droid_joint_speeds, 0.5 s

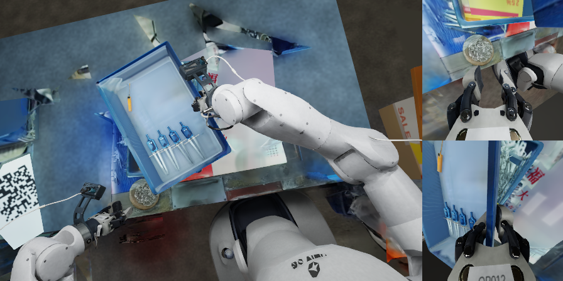R joints -20 -91 30 -59 -21 40 65, 575 113 191, 41 41 -81, 23 -91 -35, 7. L joints 78 8 -54 -95 -21 -32 -55, 335 443 154, 18 -45 -88, -37 -86 36, 36. Camera 347 83 896, 14 4 -99, -32 -94 -9

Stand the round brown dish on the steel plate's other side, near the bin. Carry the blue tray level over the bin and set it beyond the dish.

[0.00, 0.00, 0.00, 0.00, 0.00, 0.00, 0.00, 1.00, -0.13, 0.68, -0.30, -0.81, 0.32, -0.01, 0.32, 0.66]
